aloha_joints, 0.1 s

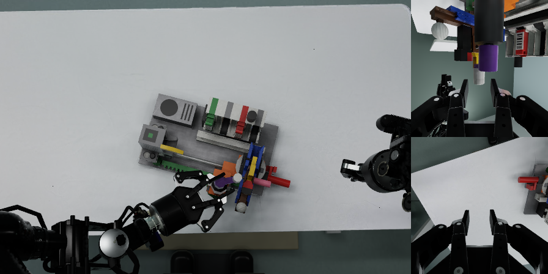R joints 137 -33 -78 101 3 35 -21, 311 -302 213, 4 -1 -100, 27 96 0, 35. L joints -61 31 24 -110 -62 -27 -26, 306 -15 178, 47 -85 -26, 88 48 0, 37. Camera 186 27 1243, 21 0 -98, -1 -100 0
[-1.071, 0.545, 0.413, -1.919, -1.088, -0.463, -0.460, 0.41, 2.388, -0.570, -1.354, 1.771, 0.055, 0.606, -0.359, 0.40]

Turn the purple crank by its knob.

[-1.068, 0.527, 0.404, -1.903, -1.093, -0.456, -0.459, 0.43, 2.388, -0.570, -1.354, 1.771, 0.055, 0.606, -0.359, 0.40]
